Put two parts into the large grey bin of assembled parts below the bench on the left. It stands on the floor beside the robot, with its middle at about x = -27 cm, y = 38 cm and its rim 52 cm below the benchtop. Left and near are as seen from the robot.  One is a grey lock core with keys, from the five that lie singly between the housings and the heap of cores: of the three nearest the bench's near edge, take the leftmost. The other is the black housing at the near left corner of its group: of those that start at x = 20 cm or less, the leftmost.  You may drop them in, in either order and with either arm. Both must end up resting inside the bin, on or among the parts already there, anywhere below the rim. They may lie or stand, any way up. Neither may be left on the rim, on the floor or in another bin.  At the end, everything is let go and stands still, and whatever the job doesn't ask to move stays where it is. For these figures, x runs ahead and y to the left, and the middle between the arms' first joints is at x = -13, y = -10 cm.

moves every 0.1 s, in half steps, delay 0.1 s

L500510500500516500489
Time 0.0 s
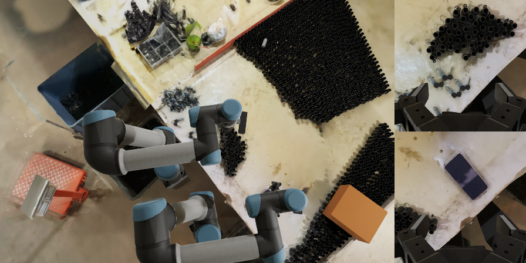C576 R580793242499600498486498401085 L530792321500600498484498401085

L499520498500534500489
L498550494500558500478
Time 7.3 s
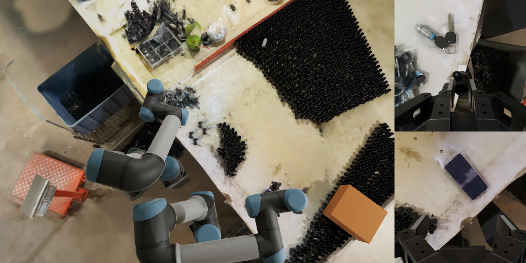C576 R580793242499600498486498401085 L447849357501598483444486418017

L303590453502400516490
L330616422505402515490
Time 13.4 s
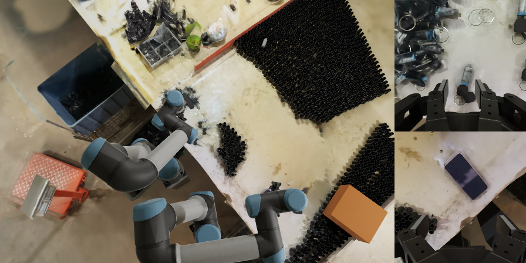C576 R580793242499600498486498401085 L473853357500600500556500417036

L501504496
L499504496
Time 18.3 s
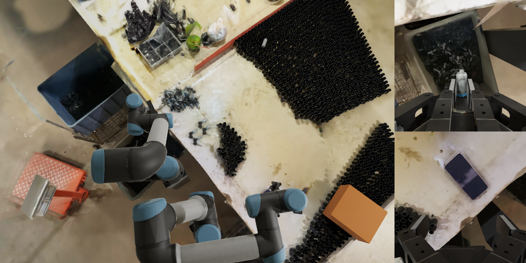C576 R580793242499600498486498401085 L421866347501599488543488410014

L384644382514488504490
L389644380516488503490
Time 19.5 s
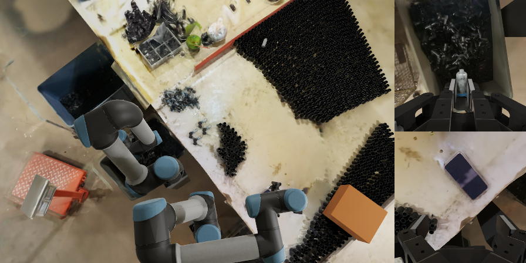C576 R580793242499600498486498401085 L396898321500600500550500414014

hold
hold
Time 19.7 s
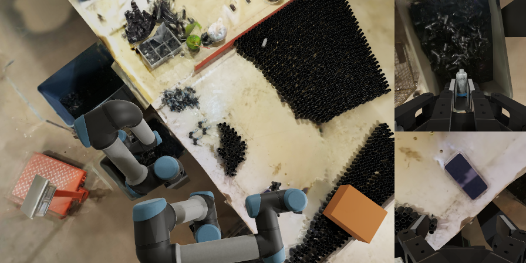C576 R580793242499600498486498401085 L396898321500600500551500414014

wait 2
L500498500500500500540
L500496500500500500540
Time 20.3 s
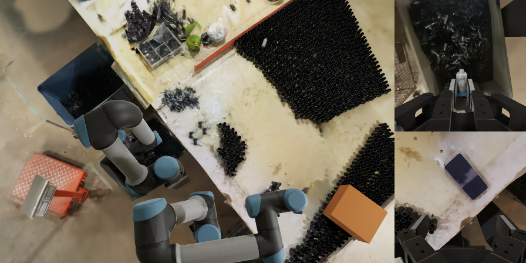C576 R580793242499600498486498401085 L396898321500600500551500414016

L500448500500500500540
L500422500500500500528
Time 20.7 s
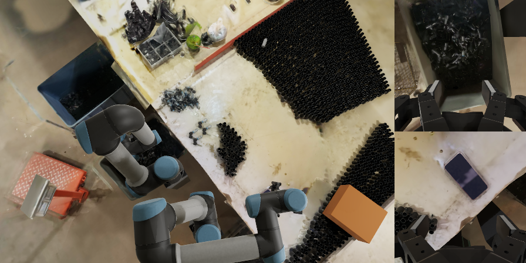C576 R580793242499600498486498401085 L396893321500600500551500414055

L502400499
L502418499
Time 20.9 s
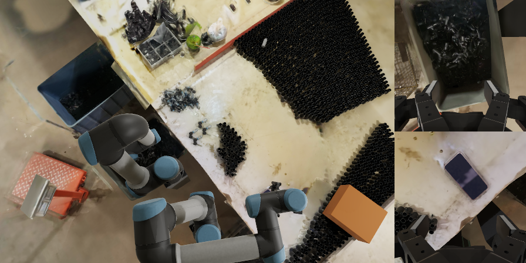C576 R580793242499600498486498401085 L396886321500600500551500414059

L500444500
L499466503
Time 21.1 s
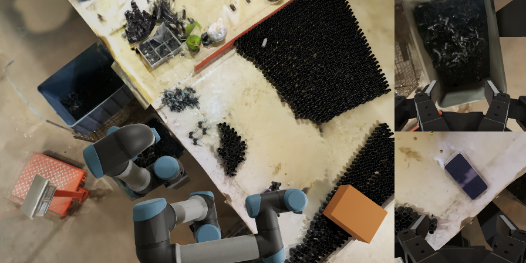C576 R580793242499600498486498401085 L396881320500600500551500414060

L499480503
L498490505
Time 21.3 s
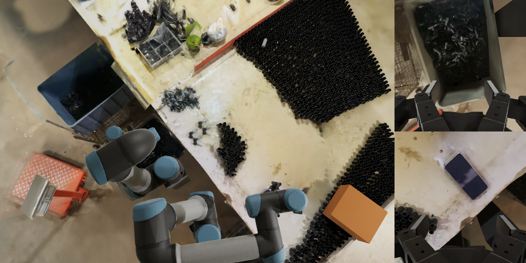C576 R580793242499600498486498401085 L396879320500600500551500414060

L498494505
L498496505
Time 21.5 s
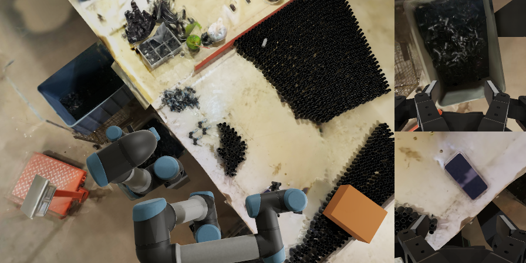C576 R580793242499600498486498401085 L396878320500600500551500414060

L498496505
L499498503
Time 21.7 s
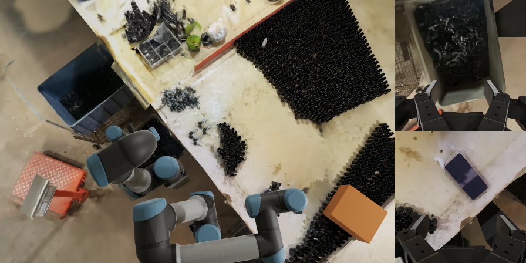C576 R580793242499600498486498401085 L396878320500600500551500414060

hold
hold
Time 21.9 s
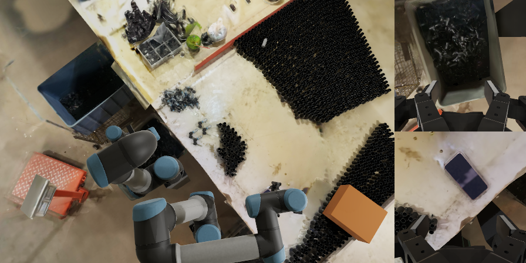C576 R580793242499600498486498401085 L396878321500600500551500414060

hold
hold
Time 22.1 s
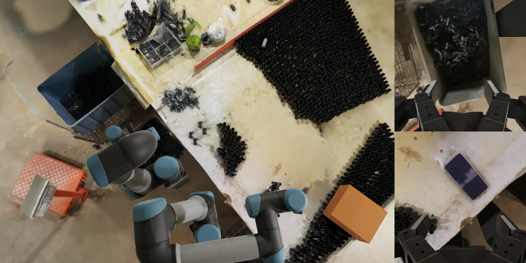C576 R580793242499600498486498401085 L396878321500600500551500414060

hold
hold
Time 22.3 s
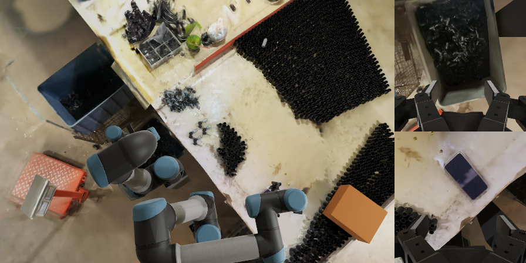C576 R580793242499600498486498401085 L396878321500600500551500414060

hold
hold
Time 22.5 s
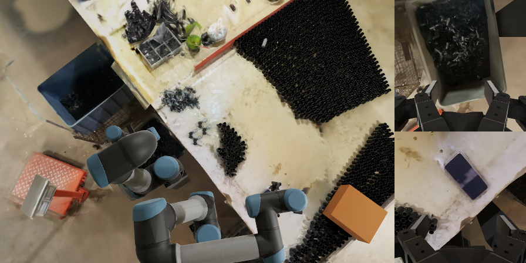C576 R580793242499600498486498401085 L396878321500600500551500414060

hold
hold
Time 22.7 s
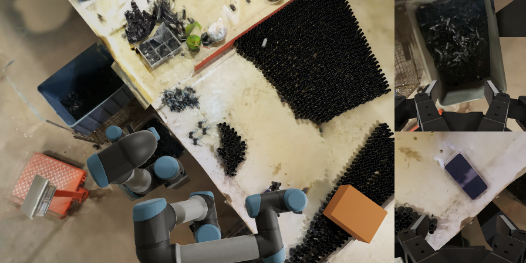C576 R580793242499600498486498401085 L396878321500600500551501414060

hold
hold
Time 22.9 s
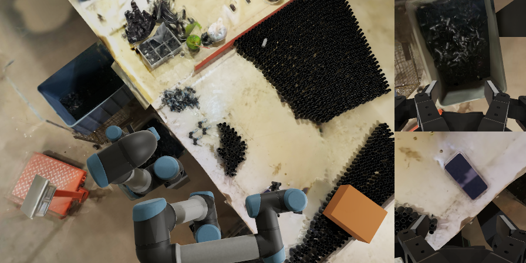C576 R580793242499600498486498401085 L396878321500600500551501414060

hold
hold
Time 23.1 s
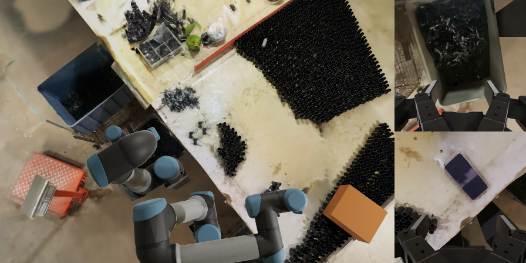C576 R580793242499600498486498401085 L396878321500600500551500414060

done
